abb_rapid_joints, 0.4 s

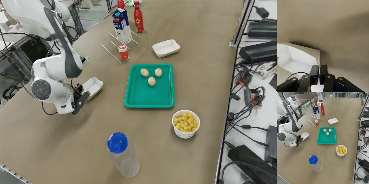R joints -32 19 -14 -132 13 117 -46, 266 -229 37, -30 49 -82, -23 -87 -44, 2. Camera 880 -597 728, -35 55 -76, 90 41 -12
MoveAbsJ [-31.9,19.3,-13.8,-132.0,13.1,116.5,-45.7], vmax, fine, tool0;
g_MoveTo 1.8;

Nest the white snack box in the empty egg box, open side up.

MoveAbsJ [-31.6,16.6,-14.2,-132.3,12.3,114.3,-44.8], vmax, fine, tool0;
g_MoveTo 1.7;
